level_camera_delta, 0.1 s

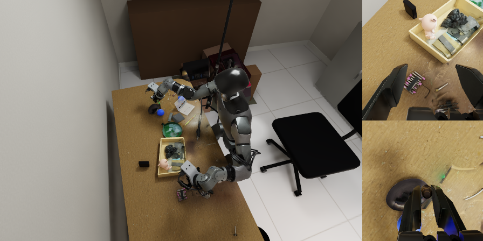R -161 1015 945, -40 87 30, 65 4 76, 14. L 27 947 388, -50 72 47, 68 -1 73, 72. Camera 1079, 1 80 60, 100 -1 0

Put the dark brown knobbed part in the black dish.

R490523476499499499486 L500500500500500500501
